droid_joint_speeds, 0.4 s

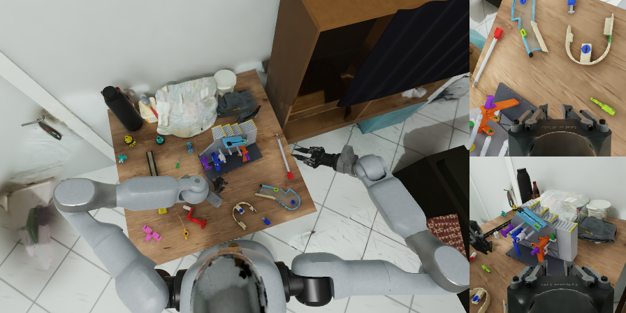R joints -54 -5 2 103 73 -10 -44, 462 -294 256, 48 72 -50, 79 -60 -10, 28. L joints -35 -48 90 -126 -18 35 34, 375 10 131, 26 -36 -90, -66 61 -44, 25. Camera 78 -21 1264, 36 -2 -93, -8 -100 -1

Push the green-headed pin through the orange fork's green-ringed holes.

[0.00, 0.00, 0.00, 0.00, 0.00, 0.00, 0.00, 0.72, -0.32, -0.09, 0.40, 0.00, 0.46, -0.42, 0.23, 0.76]
